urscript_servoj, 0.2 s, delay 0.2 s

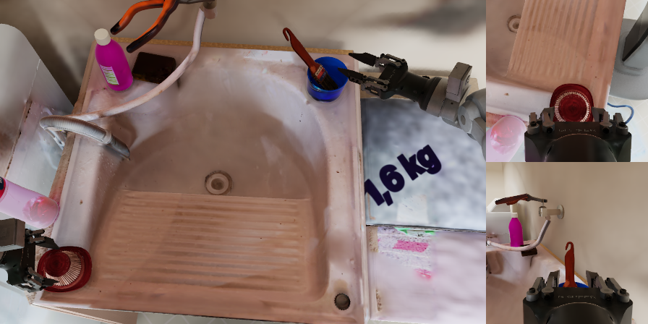R joints 4 42 -66 58 77 17 -45, 681 -184 129, 51 83 -22, 86 -52 2, 43. L joints -26 23 78 -129 -8 29 71, 226 367 60, 6 -20 -98, -98 -21 -2, 63. Camera 95 1 910, 40 3 -92, 7 -100 0
servoj([0.0638, 0.7346, -1.1452, 1.0109, 1.3465, 0.2913, -0.7880]) # right
rq_move(146) # right
servoj([-0.4551, 0.3979, 1.3600, -2.2575, -0.1434, 0.5071, 1.2449]) # left
rq_move(97) # left

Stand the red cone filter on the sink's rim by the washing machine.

rq_move(145) # right
servoj([-0.4393, 0.4062, 1.3176, -2.2589, -0.1527, 0.5019, 1.2691]) # left
rq_move(82) # left
